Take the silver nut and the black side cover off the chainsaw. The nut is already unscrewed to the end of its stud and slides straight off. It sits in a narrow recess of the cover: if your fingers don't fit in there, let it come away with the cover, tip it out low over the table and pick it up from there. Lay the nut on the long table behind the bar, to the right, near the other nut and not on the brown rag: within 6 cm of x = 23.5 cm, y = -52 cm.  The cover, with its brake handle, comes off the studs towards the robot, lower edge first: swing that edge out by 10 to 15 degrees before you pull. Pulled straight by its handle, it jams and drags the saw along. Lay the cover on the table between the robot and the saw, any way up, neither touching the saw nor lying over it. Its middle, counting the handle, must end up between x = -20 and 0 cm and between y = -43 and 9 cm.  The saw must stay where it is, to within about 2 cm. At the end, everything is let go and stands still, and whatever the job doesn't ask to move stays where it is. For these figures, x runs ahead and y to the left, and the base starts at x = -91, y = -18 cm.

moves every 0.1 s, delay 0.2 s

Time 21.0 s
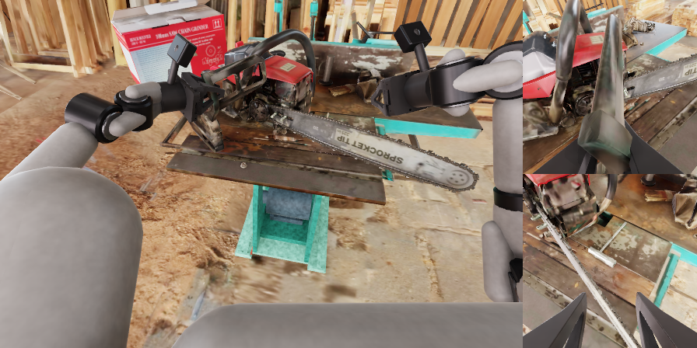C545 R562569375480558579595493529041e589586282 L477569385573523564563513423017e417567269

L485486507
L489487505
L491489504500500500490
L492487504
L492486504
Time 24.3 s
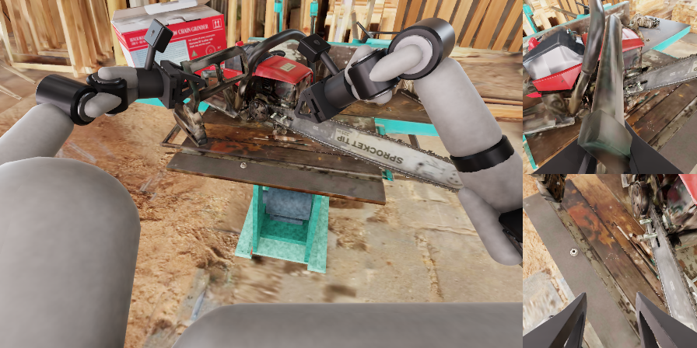C545 R519575373452570553571496570041e588572295 L466565390573527563562512423017e416563271

R468509504497491499500e496471513
R472510506498493498500e494473513
R475514507498494498500
R476518507498494498500
R478522507498496498500
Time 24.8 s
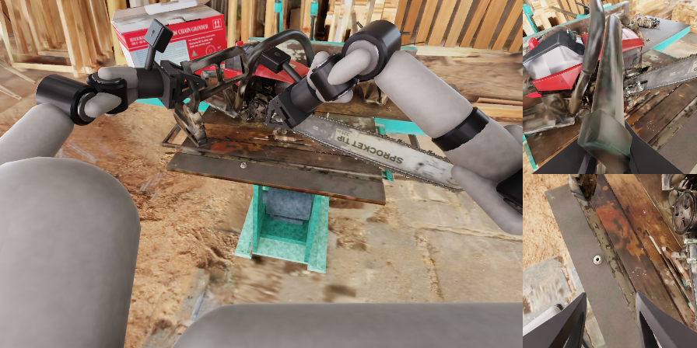C545 R504583375447574541560498580041e585561301 L466565390573527563562512423017e416563271

R480523509499497498500
R482525509499498498500
R484527508498499498500
R485527508
R487526507499500498500
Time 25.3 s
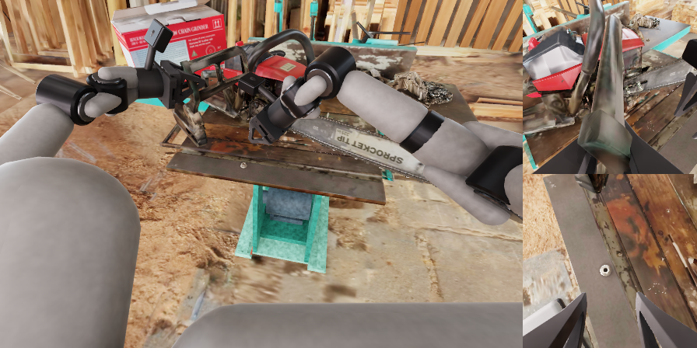C545 R495595378448578536555499583041e578559305 L466565390573527563562512423017e416563271

R492516505
R493514503
R494514505499499499500
R494518503
R494512502
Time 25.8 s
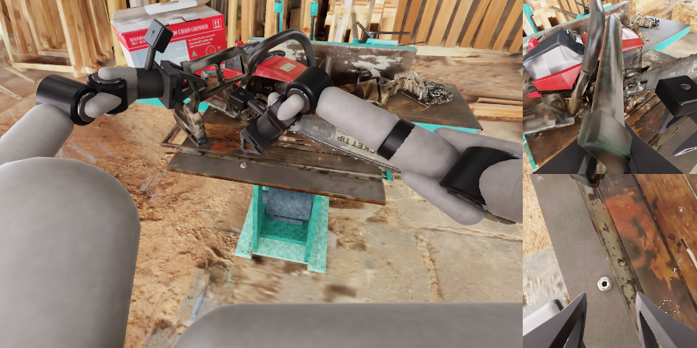C545 R490605381450579535555498583041e571561306 L466565390573527563562512423017e416563271

R494507503
R497508502
R498509501499500499500
R498508501
R496507501
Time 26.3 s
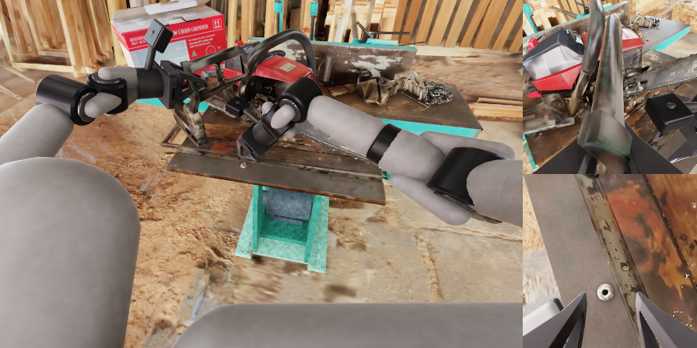C545 R487612382451580534555499584041e567561307 L466565390573527563562512423017e416563271

R497507501
R499505500
R500503500
hold
hold
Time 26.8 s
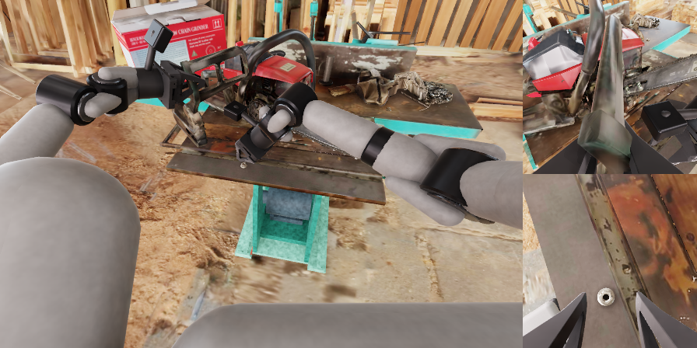C545 R486615383452581533555499583041e565562307 L466565390573527563562512423017e416563271

hold
hold
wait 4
R499502499
R498504499
R499505498
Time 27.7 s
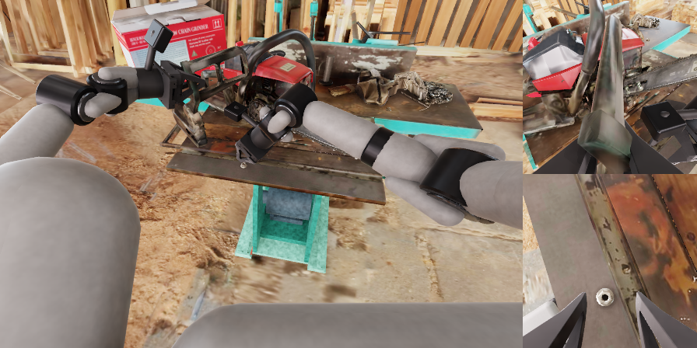C545 R486615383451581533555499584041e565562307 L466565390573527563562512423017e416563271

R499505499
R499506500499501499500
R499505499
R499504499
R499505499
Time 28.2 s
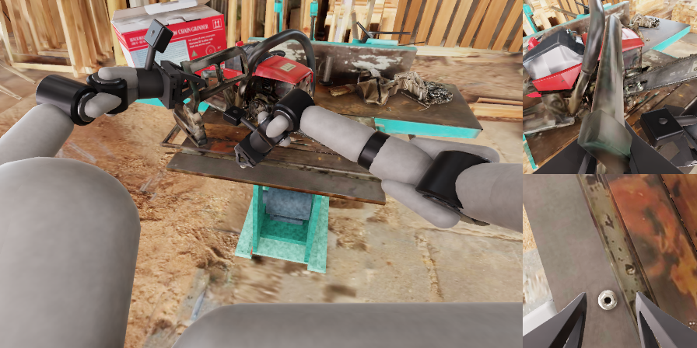C545 R486618383452581533555499584041e564563307 L466565390573527563562512423017e416563271

R500506499
R500505499
R500505500
R501505501
R500506500
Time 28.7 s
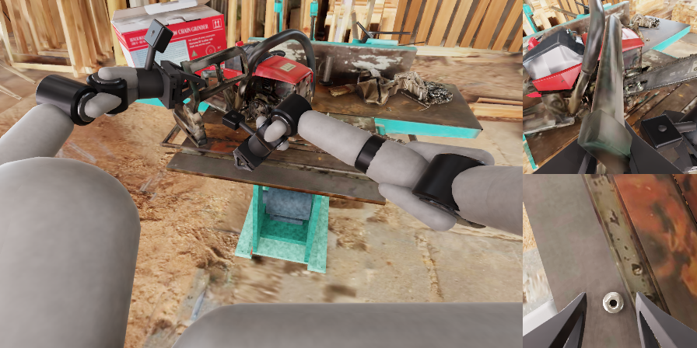C545 R485621382452582532555500584041e563564307 L466565390573527563562512423017e416563271

R500505500
R500505500
R500500500
R500500500
hold
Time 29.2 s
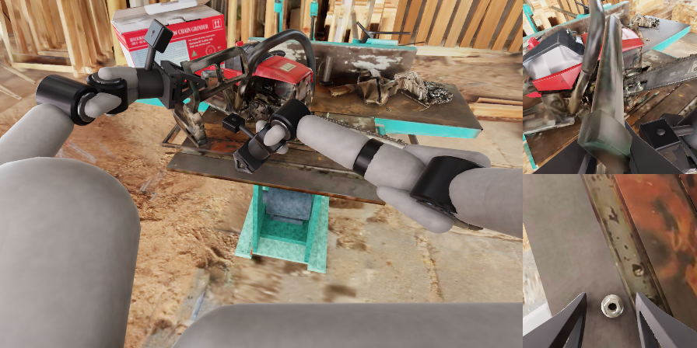C545 R485623382452581533555499584041e562565306 L466565390573527563562512423017e416563271

hold
R501500500500500500495
R502500500500500500495
R502500500500500500490
R501499500500500500490
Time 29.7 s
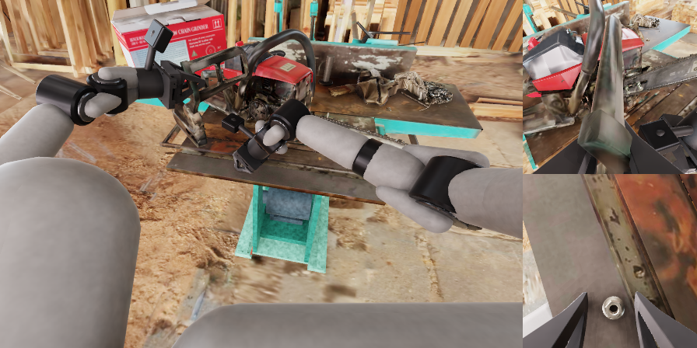C545 R484623382452581533555499584037e562565306 L466565390573527563562512423017e416563271

R500499500500500500490
R500499500500500500490
R501499500500500500490
R500499500500500500490
R499499500500500500492
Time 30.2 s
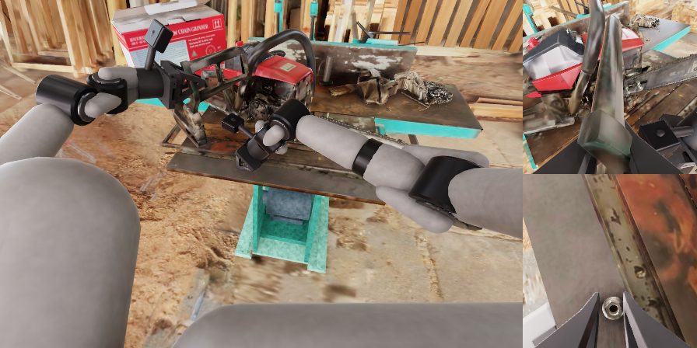C545 R484623382451581532555499584019e562565306 L466565390573527563562512423017e416563271

R499499500500500500492
R501499500500500500495
R501499500500500500505
R504477498
R507456495
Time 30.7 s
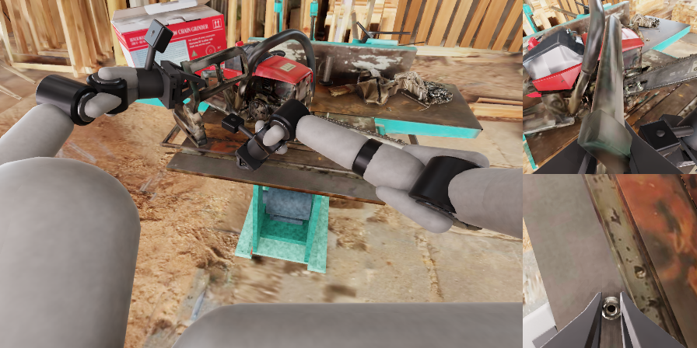C545 R484623382451581532555499584015e562565306 L466565390573527563562512423017e416563271

R514444494503500503500
R522443496506501505500
R530453491504501505500
R531456490504502505500
R520475494502502503500
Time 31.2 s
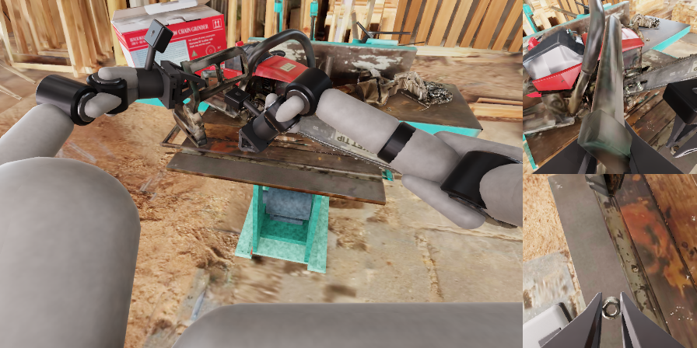C545 R486604378446577534553500585015e571562306 L466565390573527563562512423017e416563271

R508494497
R503503498
hold
hold
hold
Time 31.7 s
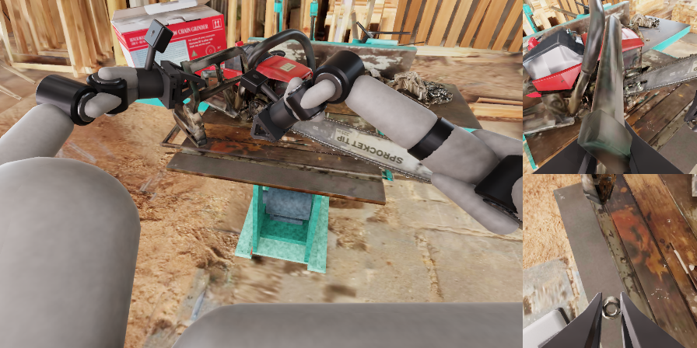C545 R494593376443573538554499584015e581562303 L466565390573527563562512423017e416563271

hold
hold
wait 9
R514493501500502500500 L507500496498504503490
R528487502500504500500 L514501493496508506490
R537483505501506500500 L517498492496510508490
